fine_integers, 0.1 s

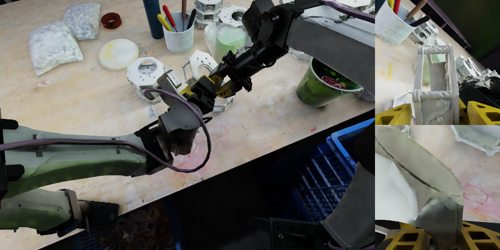R 355 -30 147, -17 68 -71, -43 -70 -57, 23. L 342 18 176, 98 -14 -13, 1 -65 76, 53. Camera 56 2 554, 40 7 -91, 9 -99 -3
35537,-3039,14698,-23571,4614,4182,2331,34181,1813,17565,18444,7093,15176,5327

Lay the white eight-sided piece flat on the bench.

35786,-2950,14869,-23406,4781,4396,0,31502,2328,17757,18501,7120,15281,5400
